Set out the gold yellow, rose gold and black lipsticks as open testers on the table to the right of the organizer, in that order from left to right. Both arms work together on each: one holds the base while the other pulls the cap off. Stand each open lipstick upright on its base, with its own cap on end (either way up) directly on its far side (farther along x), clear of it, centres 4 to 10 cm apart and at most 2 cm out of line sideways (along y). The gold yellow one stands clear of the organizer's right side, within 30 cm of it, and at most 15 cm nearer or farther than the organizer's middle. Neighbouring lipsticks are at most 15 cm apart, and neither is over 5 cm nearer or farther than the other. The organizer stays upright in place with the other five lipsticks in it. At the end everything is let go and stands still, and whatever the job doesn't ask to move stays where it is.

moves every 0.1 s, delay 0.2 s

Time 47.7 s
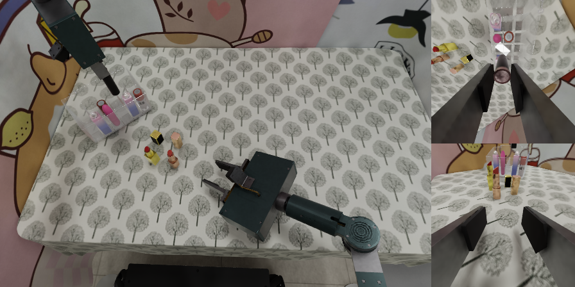C562 R493625295423542548553500585045e551593174 L434593341505600505439499579019e421547258

hold
L503500500e500500500
L510499499501500500490e501503498
L518499496502500500490e501508495
L526500492503501500490e502512493
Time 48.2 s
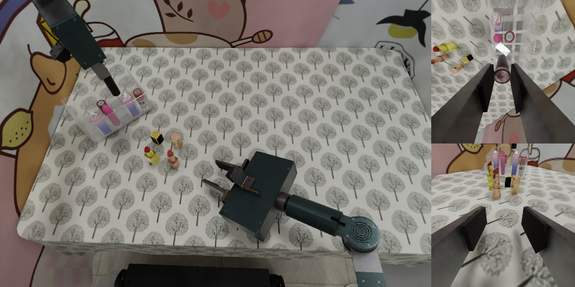C562 R493625295423542548553500585045e551593174 L435593341505600505439499579019e421548257

L533502488503501500490e502514490
L540505482503502500490e502516489
L545508475502504501490e501518488
L546513469501504501490e500518488
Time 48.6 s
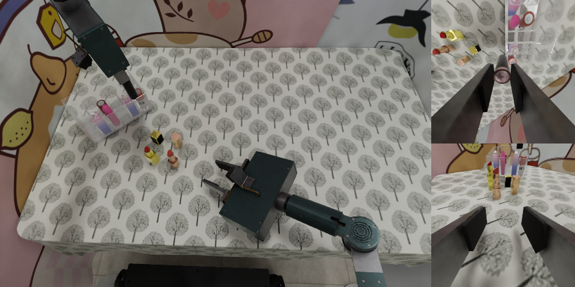C562 R493625295423542548553500585045e551593174 L448594337506599509440497580019e421553254

L546516463500505500490e500518487
L544519458499506501490e499517487
L539521456498506501490e499515488
L532521457497505501490e499513489
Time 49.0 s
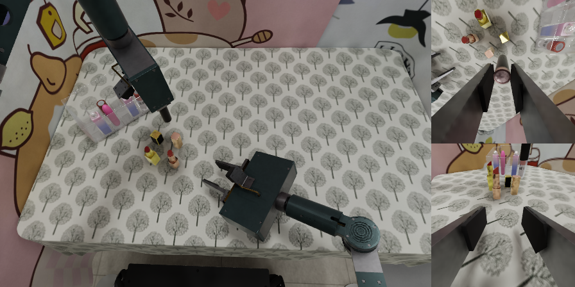C562 R493625295423542548553500585045e551593174 L469599321507599509445496584019e421560249

L525519461497504502490e499511491
L517515470497504502490e499508494
L509509483498503501490e499505496
L503503494e499503498
